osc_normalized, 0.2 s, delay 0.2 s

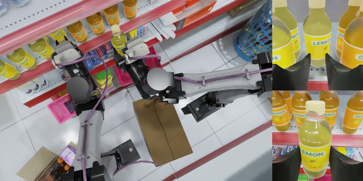R 327 24 742, 100 -1 9, -1 -100 2, 46. L 439 184 734, 96 0 28, 1 -100 -1, 26. Camera 78 109 1229, 18 -11 -98, -50 -87 0

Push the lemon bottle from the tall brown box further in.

[0.000, 0.000, 0.000, 0.000, 0.000, 0.000, 1.00, -0.004, 0.000, -0.001, 0.000, 0.000, 0.000, 0.41]
